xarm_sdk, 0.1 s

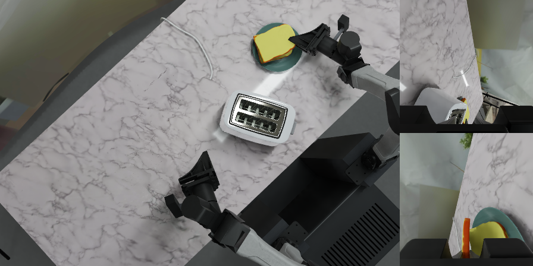R 501 -297 87, 95 10 -29, -26 -24 -93, 9. L 418 194 273, 76 -33 -56, 52 -21 83, 32. Camera 433 193 1320, 5 -3 -100, -70 -72 -1
right.set_servo_cartesian([501.0, -297.3, 86.7, -107.4, -11.6, -80.3])
right.set_gripper_position(98)
left.set_servo_cartesian([418.4, 193.8, 273.4, 124.0, 1.0, 66.9])
left.set_gripper_position(365)

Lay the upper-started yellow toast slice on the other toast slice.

right.set_servo_cartesian([502.9, -296.1, 73.8, -114.6, -9.9, -79.5])
right.set_gripper_position(270)
left.set_servo_cartesian([418.1, 193.8, 273.3, 124.0, 1.0, 66.9])
left.set_gripper_position(370)
